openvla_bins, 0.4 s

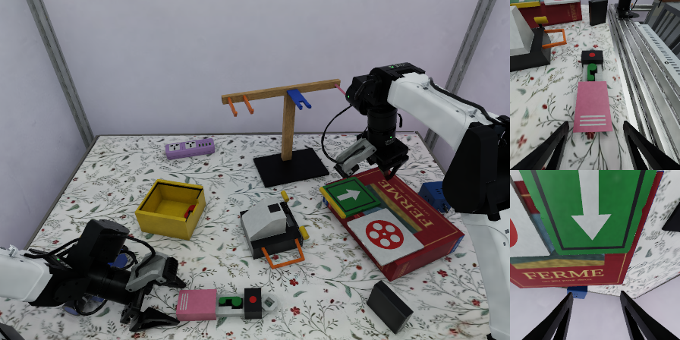R 306 -4 789, 25 67 70, -38 -60 71, 60. L -154 260 638, 83 42 35, 0 64 -77, 73. Camera 647, -1 -76 -65

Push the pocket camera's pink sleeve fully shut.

128 128 128 128 128 128 162 135 131 131 127 128 129 202
